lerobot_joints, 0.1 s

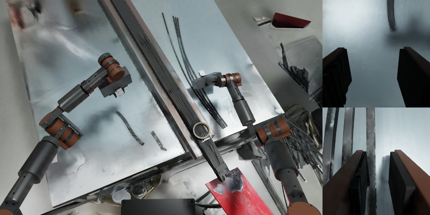R joints -36 75 63 -32 38 50 -11, 755 -252 23, 49 19 -85, 36 -93 0, 15. L joints -154 -89 139 -58 -46 103 95, 595 172 216, 0 -1 -100, -52 85 -1, 34. Camera 72 -30 1315, 37 0 -93, -2 -100 -1
{"right_j1.pos": -36.1, "right_j2.pos": 75.1, "right_j3.pos": 62.8, "right_j4.pos": -32.1, "right_j5.pos": 38.0, "right_j6.pos": 50.5, "right_j7.pos": -10.8, "right_grip.pos": 21, "left_j1.pos": -153.9, "left_j2.pos": -89.4, "left_j3.pos": 138.8, "left_j4.pos": -58.0, "left_j5.pos": -46.2, "left_j6.pos": 103.3, "left_j7.pos": 94.8, "left_grip.pos": 48}

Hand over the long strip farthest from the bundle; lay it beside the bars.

{"right_j1.pos": -36.1, "right_j2.pos": 75.3, "right_j3.pos": 62.8, "right_j4.pos": -31.7, "right_j5.pos": 37.9, "right_j6.pos": 50.1, "right_j7.pos": -11.0, "right_grip.pos": 20, "left_j1.pos": -153.6, "left_j2.pos": -89.4, "left_j3.pos": 138.9, "left_j4.pos": -58.2, "left_j5.pos": -46.1, "left_j6.pos": 103.3, "left_j7.pos": 94.6, "left_grip.pos": 47}
